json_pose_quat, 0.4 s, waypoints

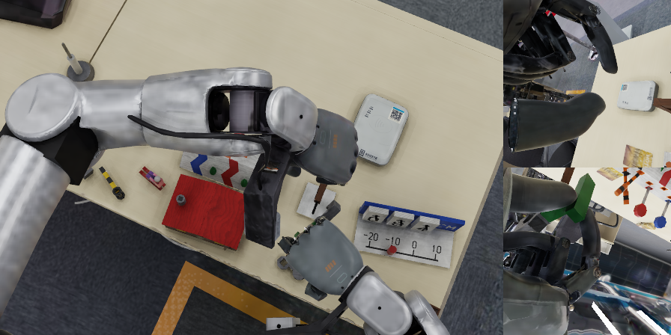R 333 13 177, 42 23 -88, -12 97 20, 4, tips -22 156 33, -10 161 82, -19 121 31, -40 123 35, -59 115 34. L 404 45 305, 13 29 -95, -26 93 25, 26, tips 44 -120 86, 40 -152 120, 16 -111 61, -1 -116 67, -23 -112 66. Camera 140 -5 1228, 25 13 -96, 47 -88 0
{"right": {"position": [0.333, 0.013, 0.177], "rotation": [0.221, -0.037, 0.968, 0.113], "gripper": 0.004, "thumb": [-0.022, 0.156, 0.033], "index": [-0.010, 0.161, 0.082], "middle": [-0.019, 0.121, 0.031], "ring": [-0.040, 0.123, 0.035], "little": [-0.059, 0.115, 0.034]}, "left": {"position": [0.404, 0.045, 0.305], "rotation": [0.081, -0.123, 0.979, 0.138], "gripper": 0.026, "thumb": [0.044, -0.120, 0.086], "index": [0.040, -0.152, 0.120], "middle": [0.016, -0.111, 0.061], "ring": [-0.001, -0.116, 0.067], "little": [-0.023, -0.112, 0.066]}}

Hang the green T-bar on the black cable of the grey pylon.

{"right": {"position": [0.340, 0.032, 0.199], "rotation": [0.288, -0.124, 0.943, 0.112], "gripper": 0.000, "thumb": [-0.023, 0.156, 0.033]}, "left": {"position": [0.404, 0.045, 0.304], "rotation": [0.083, -0.124, 0.979, 0.140], "gripper": 0.031, "index": [0.040, -0.152, 0.119]}}
